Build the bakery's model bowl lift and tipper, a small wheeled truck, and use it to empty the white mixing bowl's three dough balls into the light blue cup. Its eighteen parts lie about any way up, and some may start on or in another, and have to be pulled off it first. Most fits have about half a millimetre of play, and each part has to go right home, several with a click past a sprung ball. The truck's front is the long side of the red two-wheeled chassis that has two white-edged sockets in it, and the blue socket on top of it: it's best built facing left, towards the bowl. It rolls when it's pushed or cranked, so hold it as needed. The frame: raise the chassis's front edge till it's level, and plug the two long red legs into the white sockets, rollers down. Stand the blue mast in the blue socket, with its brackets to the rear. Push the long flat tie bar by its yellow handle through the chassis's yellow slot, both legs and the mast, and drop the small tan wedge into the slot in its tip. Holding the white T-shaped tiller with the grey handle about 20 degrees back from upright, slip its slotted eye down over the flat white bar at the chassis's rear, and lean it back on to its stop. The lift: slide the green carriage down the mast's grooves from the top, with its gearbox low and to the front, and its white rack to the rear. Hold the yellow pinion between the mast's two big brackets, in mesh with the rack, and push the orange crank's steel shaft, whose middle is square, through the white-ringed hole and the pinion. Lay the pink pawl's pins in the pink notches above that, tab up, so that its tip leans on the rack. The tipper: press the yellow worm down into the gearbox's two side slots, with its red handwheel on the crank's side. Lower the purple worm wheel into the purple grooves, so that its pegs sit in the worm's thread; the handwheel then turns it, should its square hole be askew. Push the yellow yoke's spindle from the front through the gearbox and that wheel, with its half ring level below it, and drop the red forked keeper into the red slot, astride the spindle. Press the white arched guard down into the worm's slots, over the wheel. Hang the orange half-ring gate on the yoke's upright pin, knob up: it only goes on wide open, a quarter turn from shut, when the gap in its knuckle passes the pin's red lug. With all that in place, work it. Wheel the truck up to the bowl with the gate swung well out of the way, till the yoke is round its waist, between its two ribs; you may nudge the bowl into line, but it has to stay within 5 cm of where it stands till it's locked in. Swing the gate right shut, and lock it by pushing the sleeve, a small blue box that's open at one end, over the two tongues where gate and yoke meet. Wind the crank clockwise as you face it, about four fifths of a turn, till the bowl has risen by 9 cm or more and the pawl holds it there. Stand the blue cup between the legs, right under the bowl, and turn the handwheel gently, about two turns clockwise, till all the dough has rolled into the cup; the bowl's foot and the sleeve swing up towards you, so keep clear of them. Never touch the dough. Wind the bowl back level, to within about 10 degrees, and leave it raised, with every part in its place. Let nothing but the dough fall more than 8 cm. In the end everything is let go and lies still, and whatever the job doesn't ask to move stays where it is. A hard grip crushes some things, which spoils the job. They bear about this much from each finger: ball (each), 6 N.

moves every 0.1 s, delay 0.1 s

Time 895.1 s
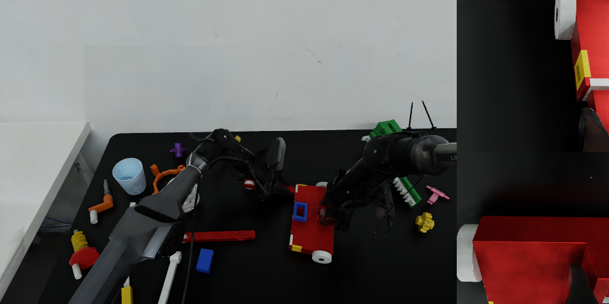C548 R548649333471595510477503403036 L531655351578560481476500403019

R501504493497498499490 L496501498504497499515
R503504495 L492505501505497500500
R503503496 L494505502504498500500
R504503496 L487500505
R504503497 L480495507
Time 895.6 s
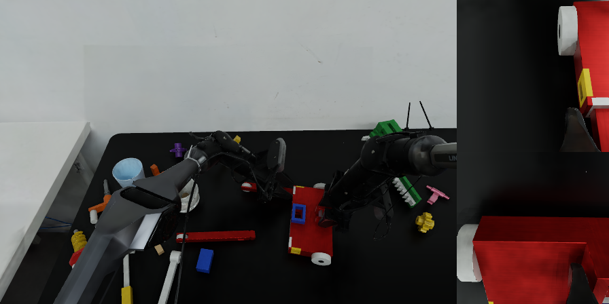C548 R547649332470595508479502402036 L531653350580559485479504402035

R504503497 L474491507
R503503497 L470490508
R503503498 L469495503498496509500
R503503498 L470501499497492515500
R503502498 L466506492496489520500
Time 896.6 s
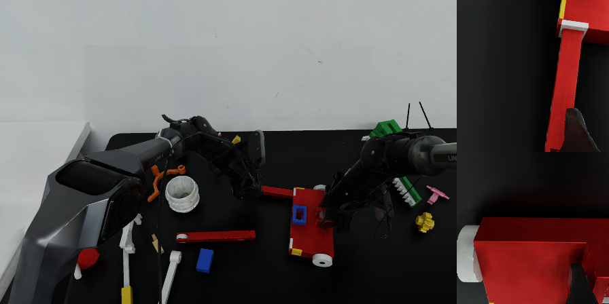C548 R548650332471595507479501402036 L511644346562578496496498400035

L464508477502494515500
L461508473502495516500
L460507472503496516500
L460507470503497515500
L463507471503497513500
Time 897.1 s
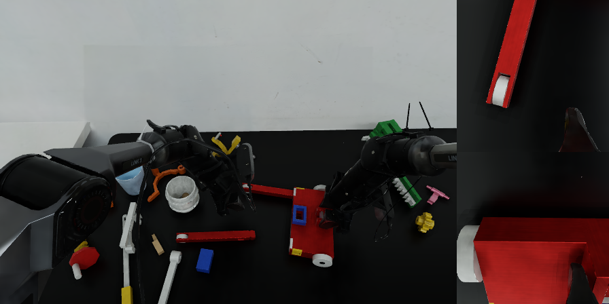C548 R548650332471595507479501402036 L499643335547588501504499400035

L472508480503498510500
L476508483503499509500
L478508485503500508500
L479507485503501507500
L481507487502501506500
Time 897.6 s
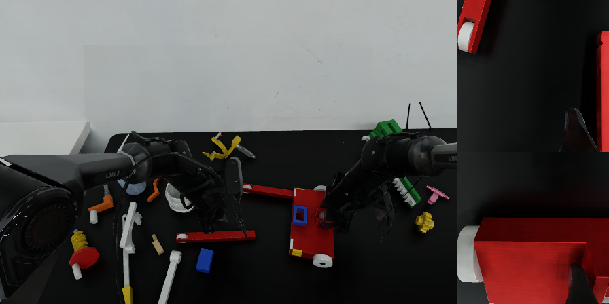C548 R548650331471595507479500402036 L490643326538592505507502400035

L483507489502501506500
L485507491502501506500
L486507492502501505500
L487507492502501505500
L487507492501501505500
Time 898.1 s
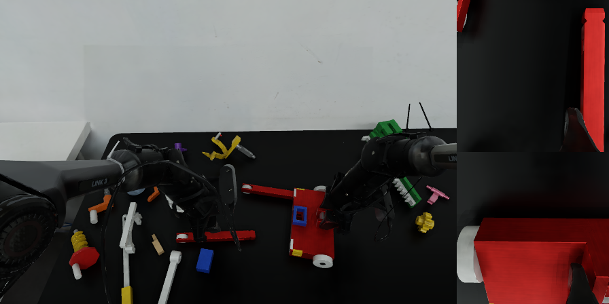C548 R548650331471595507479500402036 L486642322535594506507504400035

L487507492501501505500
L489508495501501504500
L491507497501501504500
L492507498501501503500
L493507499501501503500
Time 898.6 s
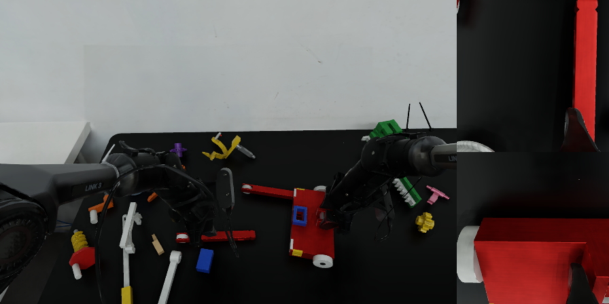C548 R548650331471595507479500402036 L484642321533594507508504400035

L493507499501502503500
L493507499501502503500
L494506499
L496505499
L498503499
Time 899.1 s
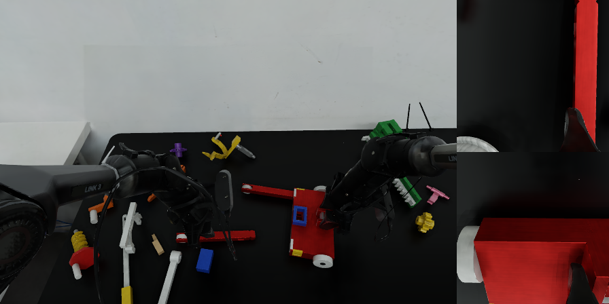C548 R548650331471595507479500402036 L483643320531595507507505400035

L499502500
hold
hold
L503509501498500500500
L506517503497500500500
L508522504496500500500
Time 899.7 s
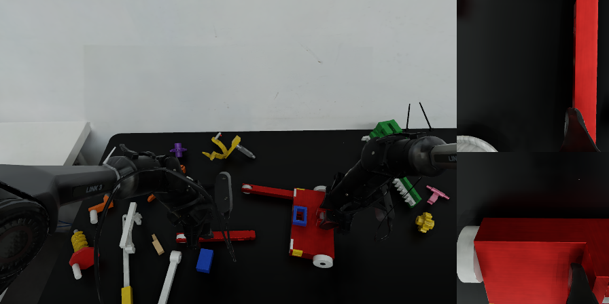C548 R548650331471595507479500402036 L482645320530595506506504400036

L511520506496500499500
L510514506498500498500
L510511505
L509509504
L508509504
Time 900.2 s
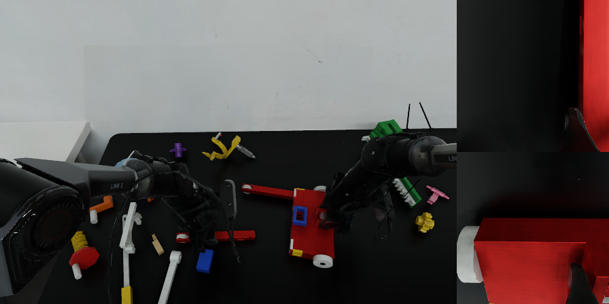C548 R548650331471595507479500402036 L484653320530595501506500400036

L508508504
L508507504
L507504504
L507504504
L507505504
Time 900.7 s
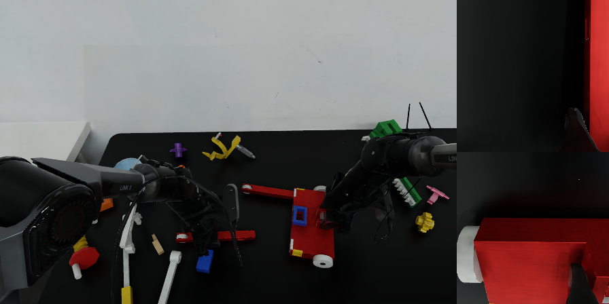C548 R548650331471595507479500402036 L485657321530595502506500400036

L506504504
L506501503
L505499503
L505498503
L505498503
L505499503
L504499503
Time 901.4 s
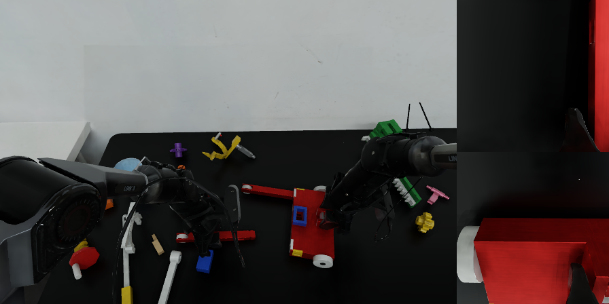C548 R548650331471595507479500402036 L486658321530595502506500400036

L502500502
hold
hold
hold
L500500500500500500464
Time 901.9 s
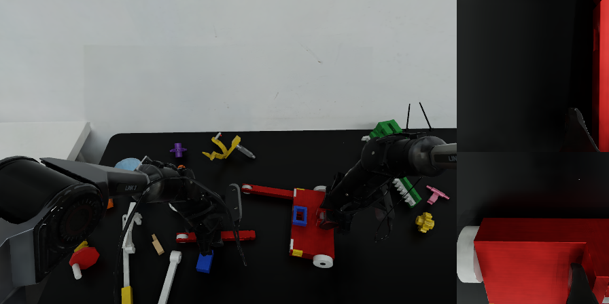C548 R548650331471595507479500402036 L487658322531595502506500400036

L500500500500500500464
L500500500500500500479
L500500500499500500483
L500500500500500500483
L500500500500500500483
L500491499
L500482499
L499475499
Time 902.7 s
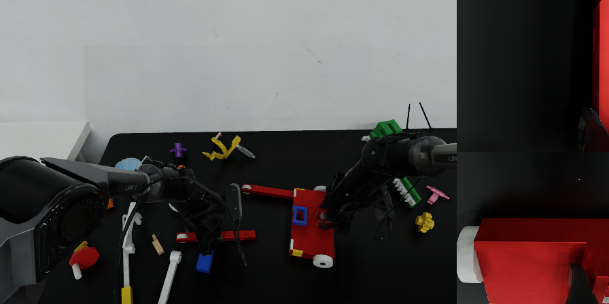C548 R548650331471595507479500402036 L487658322531595502506500400018

L500467500
L501471502
L501478503
L501485503
L501488502
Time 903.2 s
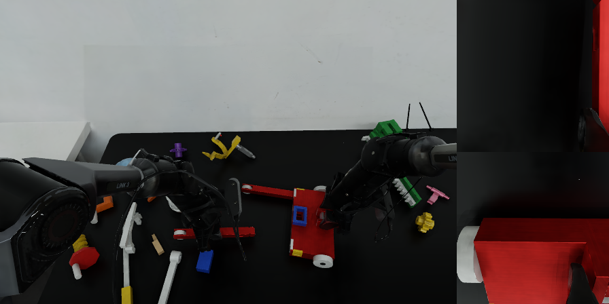C548 R548650331471595507479500402036 L486652321530595501506499400018

L501488503
L501488503
L501490503
L501494502
L500497501
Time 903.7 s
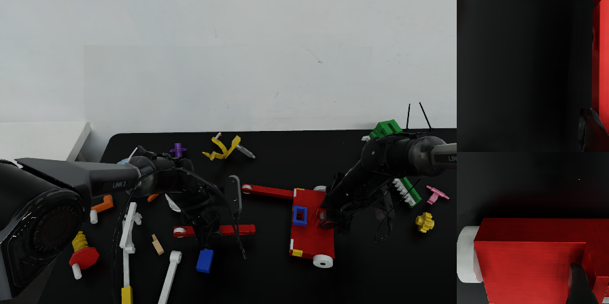C548 R548650331471595507479500402036 L487650321531595502506500400018

hold
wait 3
L508502500500505498490
L516503499500511497490
L523504498499516495490
L526507495498517495490
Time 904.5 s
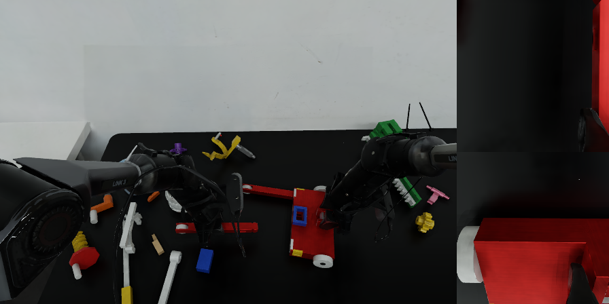C548 R548650331471595507479500402036 L489649322533594502500502400018

L527512493498515495490
L525514492498512496490
L522514493498510497490
L519513493498508498490
L513510495498505498490
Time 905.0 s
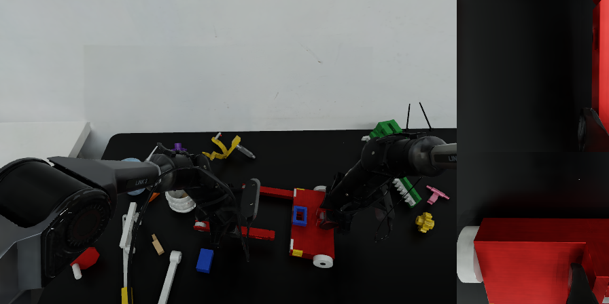C548 R548650331471595507479500402036 L498651321538592495483502402018

L511509495498503499490
L509510495
L509511495
L509511494
L510511495
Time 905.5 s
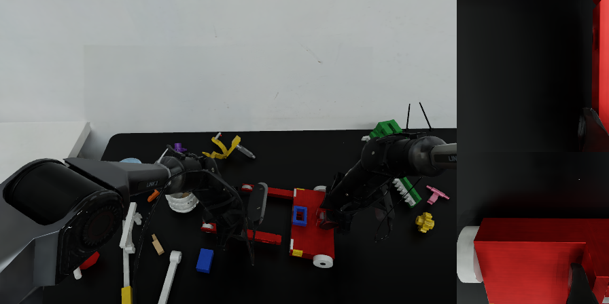C548 R548650331471595507479500402036 L501653320538592493479501402018

L509510497
L507509499
L505507500
L503506500
L503505500
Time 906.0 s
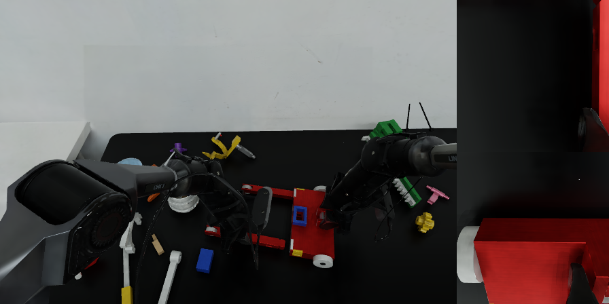C548 R548650331471595507479500402036 L503655319538592491477500403018

L503505500
L503505500
L502505499
L501503500
hold
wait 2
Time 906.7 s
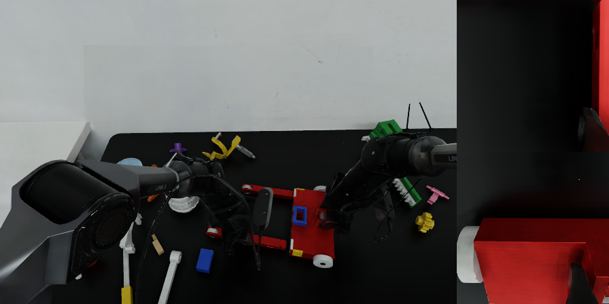C548 R548650331471595507479500402036 L503656319538592491478500402018

hold
L503502499
L505502498500499500490
L506502498
L503502499
L501502499
L499502499
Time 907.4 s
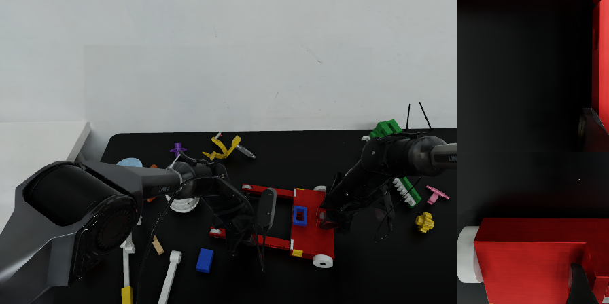C548 R548650331471595507479500402036 L505656319539592492479500402018

L499502499
L499502499
L499502499
L499502499
L499502499
L499502499
L499502499
L499502499
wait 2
L500501499
L502501499
L503501499
L504500498
L504500498
L504500498
L506500497
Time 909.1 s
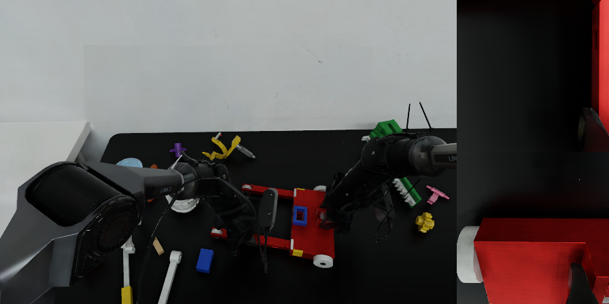C548 R548650331471596507479501402036 L506656318539592492480500402018

R499500500 L508499497
R498500500 L509499496
R497499501 L511498496
R497499501500502501490 L511498496
R497499501 L510497497
